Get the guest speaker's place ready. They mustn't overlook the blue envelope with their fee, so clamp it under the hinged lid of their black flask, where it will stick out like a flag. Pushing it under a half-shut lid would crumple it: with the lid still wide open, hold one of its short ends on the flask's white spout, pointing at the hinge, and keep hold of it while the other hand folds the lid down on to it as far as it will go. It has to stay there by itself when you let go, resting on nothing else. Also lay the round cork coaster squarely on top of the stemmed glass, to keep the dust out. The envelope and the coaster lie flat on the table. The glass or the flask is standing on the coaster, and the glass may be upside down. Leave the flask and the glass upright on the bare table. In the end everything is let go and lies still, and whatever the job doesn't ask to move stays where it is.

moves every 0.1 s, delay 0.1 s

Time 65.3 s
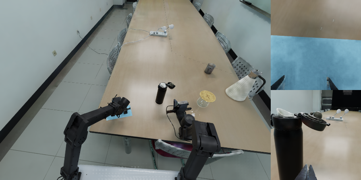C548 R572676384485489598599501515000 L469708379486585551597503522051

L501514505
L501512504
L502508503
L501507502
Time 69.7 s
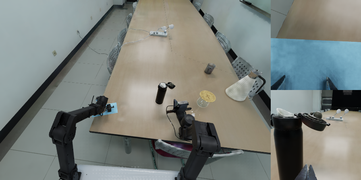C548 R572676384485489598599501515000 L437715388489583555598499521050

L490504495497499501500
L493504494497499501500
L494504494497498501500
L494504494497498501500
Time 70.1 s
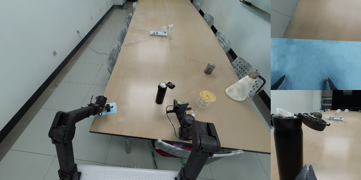C548 R572676384485489598599501515000 L436715388489583554598499520050

L494504494497499501500
L494504494497499501500
L495504494497499501500
L497503496
L497503496
L497503496
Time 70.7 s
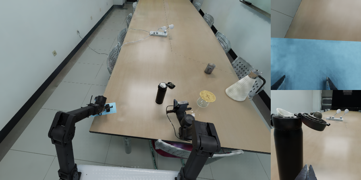C548 R572676384485489598599501515000 L435715388489583554598500521050

L498503496
L499502497
L499502497
L499503497
L499503497
L499502497
L499502498
L500502498
L500502498
L500502498
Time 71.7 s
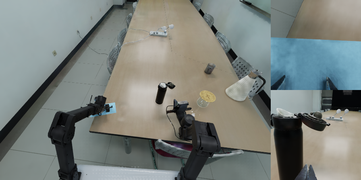C548 R572676384485489598599501515000 L434715387488584553598500521050

L500502498
L500502498
L500502498
L500502498
L500502498
L497485498500500496500
L493469498501500492500
L489469501504500486500
L491471512511500481500
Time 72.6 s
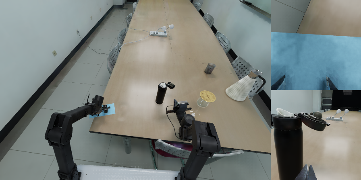C548 R572676384485489598599501515000 L430713383491588547597497523050

L492476516514501478500
L492477518515501478500
L491475519516502478506
L491474519516502478506
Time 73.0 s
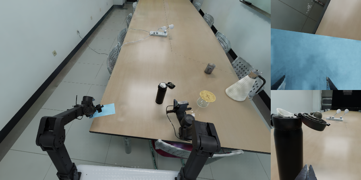C548 R572676384485489598599501515000 L424712381512586549593472526051

L490474518516502479505
L490473518516502479500
L489473518516502480500
L488475517515502480500
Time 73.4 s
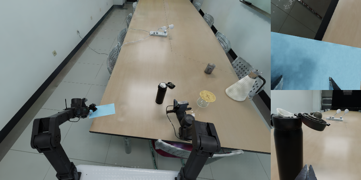C548 R572676384485489598599501515000 L419710382533576555580446525056

L488477515515502480500
L487477514515502480500
L487477514515502481506
L487477514515502481506
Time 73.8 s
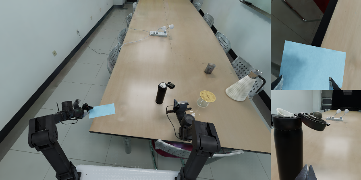C548 R572676384485489598599501515000 L413709383551561561562425524057

L488480513515502481505
L488482512515502482500
L490486511515502482500
L491488510515502482500
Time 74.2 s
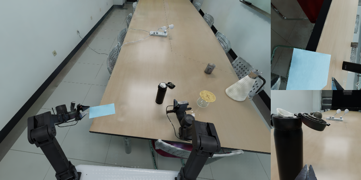C548 R572676384485489598599501515000 L408709384563542566538410520063

L495493509515502484500
L498495509515502486500
L501496509514502489500
L501496507514502491500
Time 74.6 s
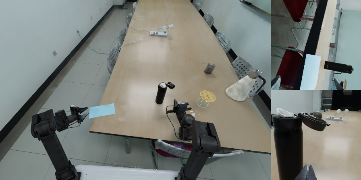C548 R572676384485489598599501515000 L406714385569522569514402516063

L510492505513502494500
L517489504512502497500
L517485504511502500500
L515484504510502503500
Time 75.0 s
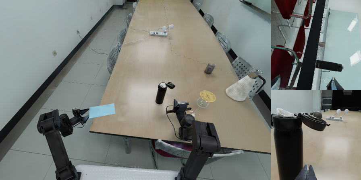C548 R572676384485489598599501515000 L409718384571510570502401513063

L512484504510501504500
L511484505510501504500
L510483505510501504500
L509484504510501504500
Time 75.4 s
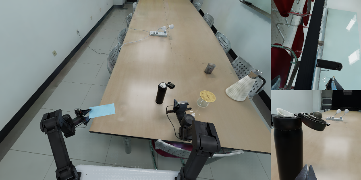C548 R572676384485489598599501515000 L413718384571509570501401512063

L509485504510501505500
L509484505510501505500
L508484505510501505500
L505483505510501505500
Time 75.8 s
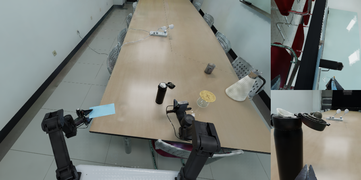C548 R572676384485489598599501515000 L416718383571510570501401513063

L502482506511501505500
L501481506511501505500
L501482506511501504500
L501482506511501504500
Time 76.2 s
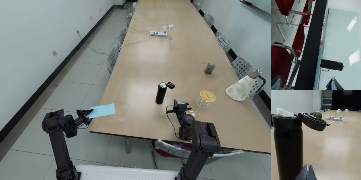C548 R572676384485489598599501515000 L417718383571510570501401513063

L501482506511501504500
L502487503507501503500
L501491502505501502500
L500495501503500501500
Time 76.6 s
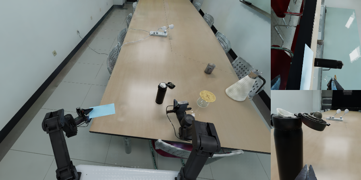C548 R572676384485489598599501515000 L417715385571507570504400506063

hold
hold
hold
hold
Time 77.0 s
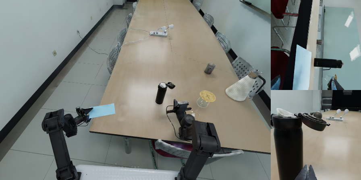C548 R572676384485489598599501515000 L417713385571506570505400503063

L498500498500500500488
L496499496500500500488
L496499494500501500480
L494497494500500501486
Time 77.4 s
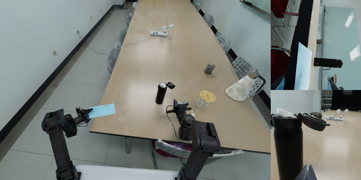C548 R572676384485489598599501515000 L417714384571506570504400504050

L496497496500500501460
L499498498500500501460
L500500499500501500474
L500500500500501500494
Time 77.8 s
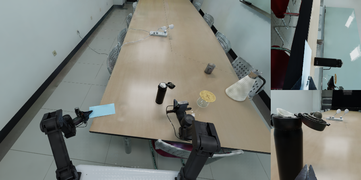C548 R572676384485489598599501515000 L415713383571506570505400504004

hold
hold
hold
L500485499
L500470499
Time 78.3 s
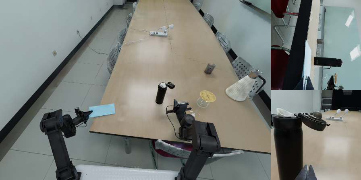C548 R572676384485489598599501515000 L416712383572506570505400505001

L500460500
L500474500
L504477501
L509472503499500500500
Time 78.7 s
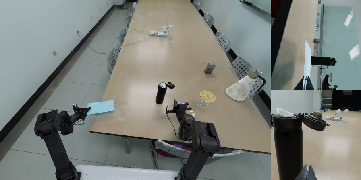C548 R572676384485489598599501515000 L416701383572506569505400504001

L511463505
L508476504500500501499
L514483505499500502499
L522482508
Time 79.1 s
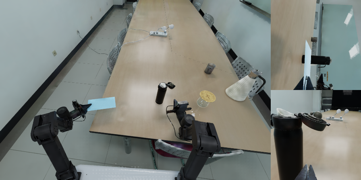C548 R572676384485489598599501515000 L419690384572507569506400504001

L529476511501501503499
L518483508
L518486509500499503499
L524484510499499503499
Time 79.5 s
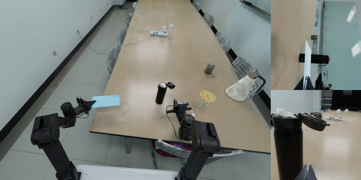C548 R572676384485489598599501515000 L428683386574509567508400504001

L532479512500501504499
L521486508
L519487509500499502499
L524484510500499503499
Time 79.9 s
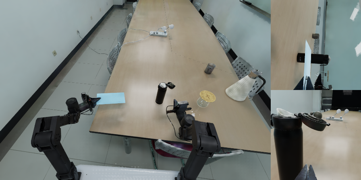C548 R572676384485489598599501515000 L438678389574512566512401504001

L532477512501501503499
L522484508
L520486509500500503499
L524483510500499503499
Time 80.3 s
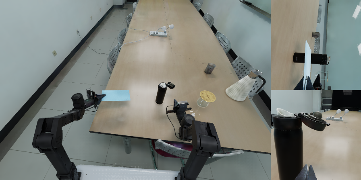C548 R572676384485489598599501515000 L448672392575514565515401504001

L531477511501500503499
L521484508
L519485509501500503499
L524483510501500503499
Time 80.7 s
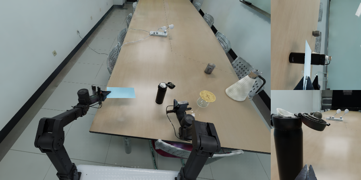C548 R572676384485489598599501515000 L458666395575516564518402504001

L532479511501501504499
L522488508
L520489509499500503499
L524487511499499503499
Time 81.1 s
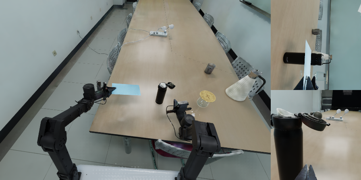C548 R572676384485489598599501515000 L467659397576519562522402503001

L532482511500500503499
L523488507
L520489509500500503499
L524485511500500503499
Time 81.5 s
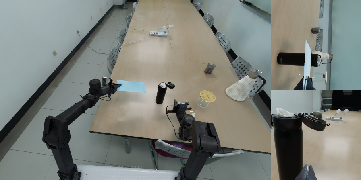C548 R572676384485489598599501515000 L477654400576521561525403503001

L531480511500501504499
L523487507
L521491508
L525490510499499503499
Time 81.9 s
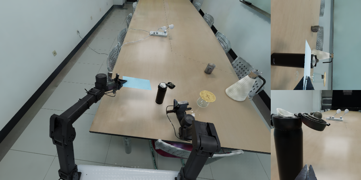C548 R572676384485489598599501515000 L487648403577523560528404502001

L532485510500500503499
L536489507
L532497507
L527501506499499502499
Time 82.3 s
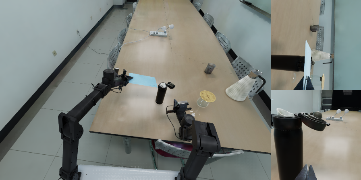C548 R572676384485489598599501515000 L499643406577525559530405501001

L517500505
R502500500 L513499503
R503500500 L513500503
R503500500 L513502503
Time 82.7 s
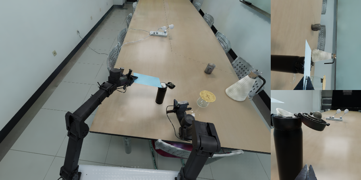C548 R573676384486489598599501514000 L506644407576527559532405502001

R502500501 L513502502
L509500502
R501500501 L507499503
L508499502
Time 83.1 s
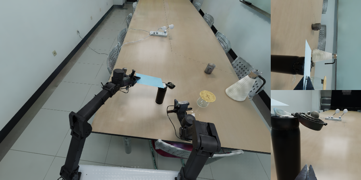C548 R574676384486489598599501514000 L511645408576528559532405502001

R502500501 L508500502
L508500502
L505499502
L502498501
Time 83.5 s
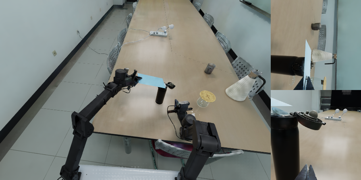C548 R574676384486489598599501514000 L513646408576528559533405502001

L500498501
L500498501
L500497501
L500497501
L501497501
